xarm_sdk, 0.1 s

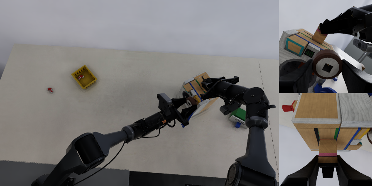R 438 -301 234, 60 36 -72, -52 85 0, 31. L 363 -234 184, 51 -86 1, -75 -43 50, 51. Camera 71 -36 966, 39 2 -92, 6 -100 0
right.set_servo_cartesian([437.7, -301.0, 233.6, -179.8, 44.3, -148.5])
right.set_gripper_position(263)
left.set_servo_cartesian([362.8, -233.7, 184.0, 88.3, -60.0, 32.0])
left.set_gripper_position(436)

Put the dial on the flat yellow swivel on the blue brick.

right.set_gripper_position(0)
left.set_servo_cartesian([362.8, -233.7, 174.1, 90.2, -60.2, 30.4])
left.set_gripper_position(86)
